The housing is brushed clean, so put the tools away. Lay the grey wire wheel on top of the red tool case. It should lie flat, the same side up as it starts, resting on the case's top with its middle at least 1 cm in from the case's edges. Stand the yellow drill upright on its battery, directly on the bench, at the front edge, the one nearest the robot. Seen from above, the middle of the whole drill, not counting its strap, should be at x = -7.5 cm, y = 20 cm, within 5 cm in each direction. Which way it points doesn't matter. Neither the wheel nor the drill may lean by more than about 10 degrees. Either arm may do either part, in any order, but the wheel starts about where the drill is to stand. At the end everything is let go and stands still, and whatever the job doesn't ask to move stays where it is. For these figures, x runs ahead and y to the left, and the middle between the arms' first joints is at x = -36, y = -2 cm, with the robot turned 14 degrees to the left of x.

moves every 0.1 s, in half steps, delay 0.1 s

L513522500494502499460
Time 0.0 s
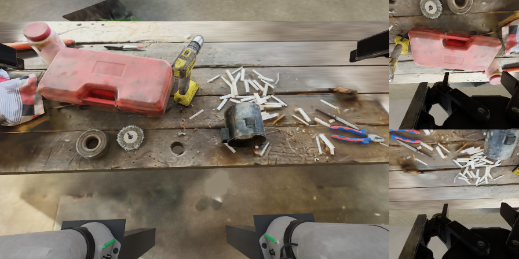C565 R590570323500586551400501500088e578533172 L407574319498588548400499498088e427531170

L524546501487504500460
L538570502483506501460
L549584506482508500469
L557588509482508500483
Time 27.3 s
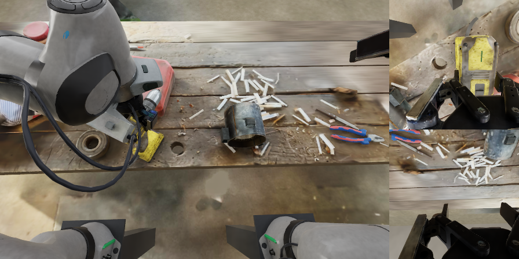C565 R590570323500586551400501500088e578533172 L462625312498600498410499543058e423507214

L511482507505502493490
L509488505505502493490
L507494502503502495490
L506498501503502495490
L506500501503502495490
L506500501503502495490
L506500501503502495490
L506500501503502495490
L506500501503502495490
L506500501503502495490
L506500501503502495490
L506500501503502495490
L506500501503502495490
L506498501503502495531
L503498500503502495531
L503498500503502495531
L500498497502502496522
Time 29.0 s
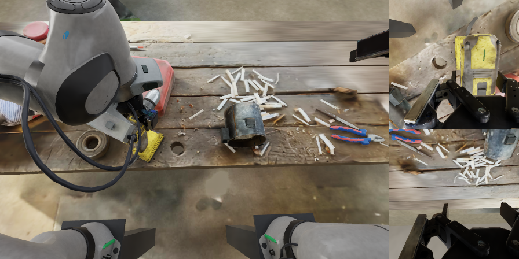C565 R590570323500586551400501500088e578533172 L462625312498600499410499543072e423507213

L499478496502502496511
L499458496
L499420496
L498384494
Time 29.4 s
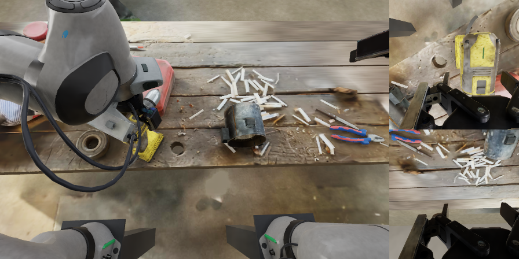C565 R590570323500586551400501500088e578533172 L462624313498600500410499543088e423507213

L496366493
L495364491
L494402490
L491440489
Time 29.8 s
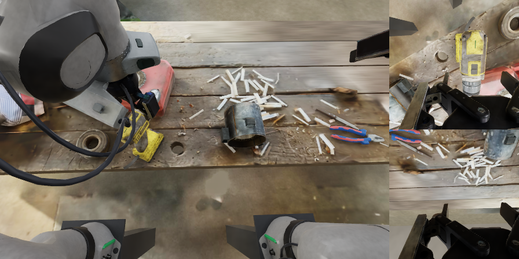C565 R590570323500586551400501500088e578533172 L463608313499600500410499543088e421508207

L491472489
L491486489
L492490491
L492490491
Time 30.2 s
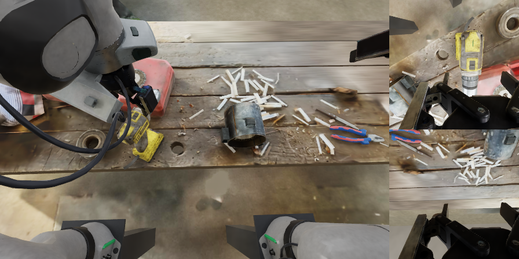C565 R590570323500586551400501500088e578533172 L463604313499600501409498542088e420509204

L492490491
L492490491
L492490491
L494488492
L496488495
L499488496
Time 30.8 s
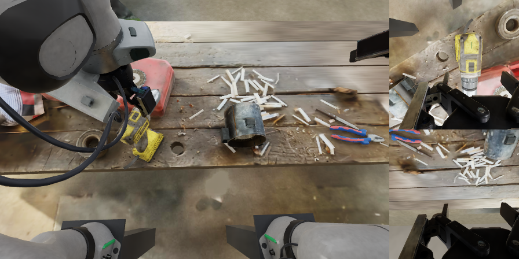C565 R590570323500586551400501500088e578533172 L462604313499600500410499544088e420509204

L502492496
L502494496
L503494497
L502494496
L503494497
L503494497
L503494497
L503494497
L503494497
L503494497
L503496497
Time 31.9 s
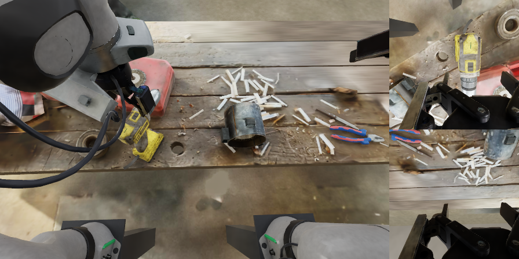C565 R590570323500586551400501500088e578533172 L462603312499600500410499544088e420510203

L503498497
hold
hold
hold
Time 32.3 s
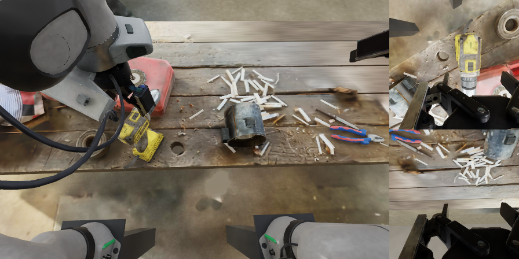C565 R590570323500586551400501500088e578533172 L462603312500600500410499544088e420510203

hold
hold
hold
hold
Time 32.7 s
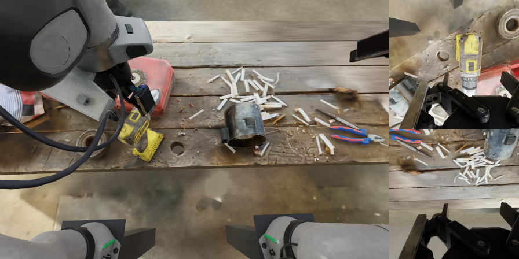C565 R590570323500586551400501500088e578533172 L462603312500600500410500544088e420510203

hold
hold
hold
hold
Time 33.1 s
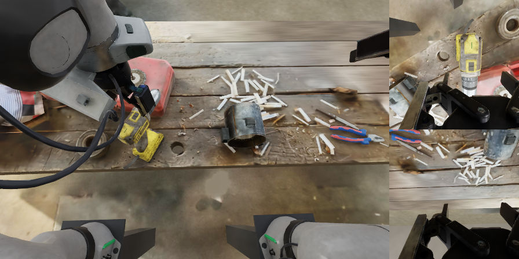C565 R590570323500586551400501500088e578533172 L462603312500600500410500544088e420510203

hold
hold
hold
hold
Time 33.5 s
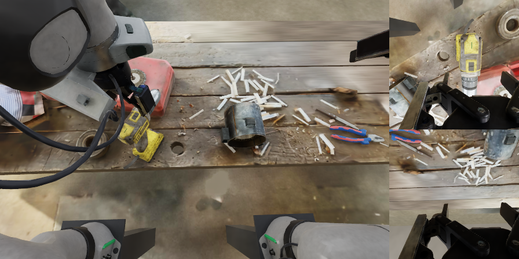C565 R590570323500586551400501500088e578533172 L462603312500600500410500544088e420510203

hold
hold
hold
hold
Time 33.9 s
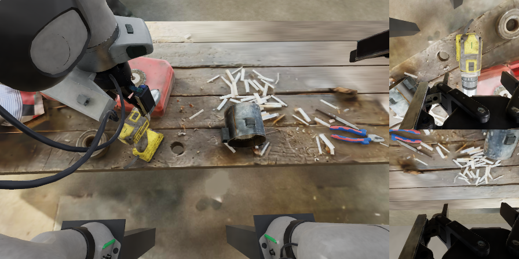C565 R590570323500586551400501500088e578533172 L462603312500600500410500544088e420510203

done
